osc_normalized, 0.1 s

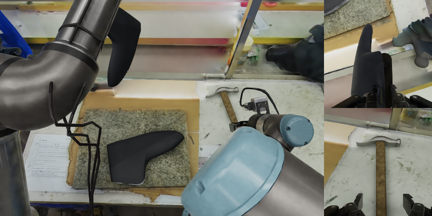R 419 -290 76, 51 8 -86, 19 -98 2, 71. L 725 181 326, 0 0 -100, 31 95 0, 23. Camera 10 8 859, 52 -1 -85, -1 -100 0

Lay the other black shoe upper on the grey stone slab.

[0.000, 0.000, 0.000, 0.000, 0.000, 0.000, -0.60, -0.027, 0.046, -0.008, 0.001, 0.000, 0.169, 0.99]
